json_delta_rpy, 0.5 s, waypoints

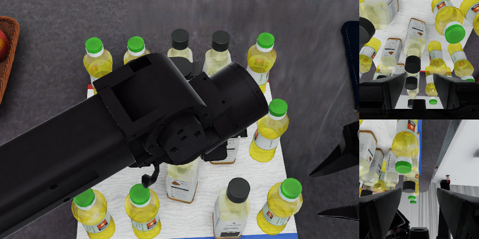R 192 -179 250, -2 67 -74, -100 -4 -1, 50. L 269 9 238, 44 3 -90, -9 100 -2, 49. Camera -2 2 760, 51 0 -86, 1 -100 0

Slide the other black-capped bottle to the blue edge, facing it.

{"right": {"position": {"x": -4.3, "y": -25.6, "z": -3.1}, "rotation": {"roll": -1.1, "pitch": 0.1, "yaw": -6.5}}, "left": {"position": {"x": 6.6, "y": -6.7, "z": -4.9}, "rotation": {"roll": 1.3, "pitch": 0.6, "yaw": 7.6}, "grip": 0.57}}
